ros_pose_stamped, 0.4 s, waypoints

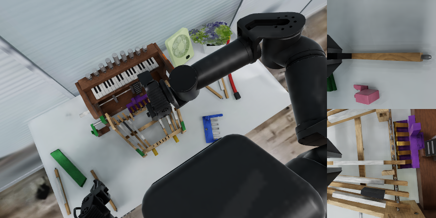R 340 -61 144, 0 -1 -100, -9 -100 1, 15. L 240 304 38, 49 6 -87, -11 99 1, 9. Camera 163 28 848, 26 -16 -95, -52 -85 0
right_pose: {position: {x: 0.3405, y: -0.0609, z: 0.1437}, orientation: {x: 0.999, y: -0.045, z: -0.001, w: 0.003}}
right_gripper: {position: 0.0150}
left_pose: {position: {x: 0.2400, y: 0.3040, z: 0.0383}, orientation: {x: -0.055, y: 0.966, z: 0.017, w: 0.254}}
left_gripper: {position: 0.0091}

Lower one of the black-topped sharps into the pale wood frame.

right_gripper: {position: 0.0145}
left_pose: {position: {x: 0.2429, y: 0.3043, z: 0.0411}, orientation: {x: -0.056, y: 0.964, z: 0.017, w: 0.258}}
left_gripper: {position: 0.0000}
